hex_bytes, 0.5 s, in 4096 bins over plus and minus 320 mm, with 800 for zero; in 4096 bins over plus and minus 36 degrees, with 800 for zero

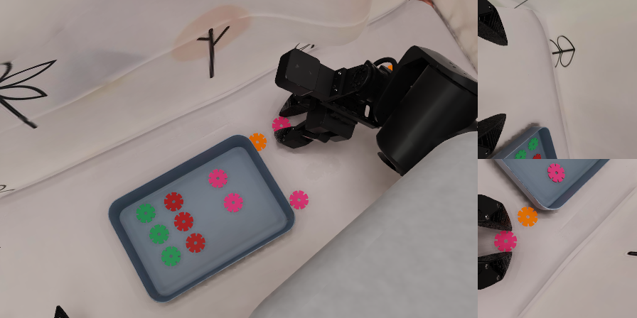R 73 868 281, -47 87 13, 25 -1 97, 30. L -299 783 -18, -13 58 80, 99 0 16, 92. Camera 880, 0 97 25, 100 0 0

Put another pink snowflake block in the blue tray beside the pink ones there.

8518017537EF7E67F9C80800800800800800800000
